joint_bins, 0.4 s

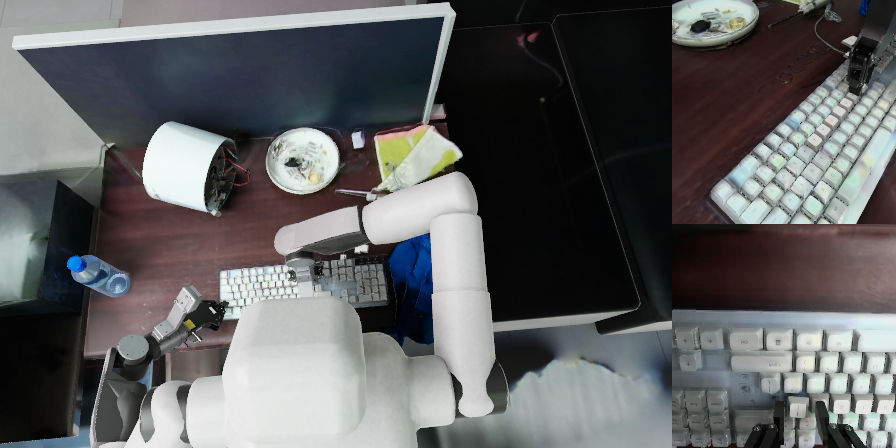R joints 93 6 -122 -98 1 -1 58, 290 34 42, 0 0 -100, -1 100 0, 25. L joints 54 34 -22 -118 -10 8 -48, 246 250 33, 49 -57 -65, -76 -65 0, 0. Camera 5 -33 1188, 35 -2 -94, -9 -100 -2

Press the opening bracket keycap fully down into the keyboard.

128 131 130 125 126 128 130 0 128 128 129 129 129 127 128 0
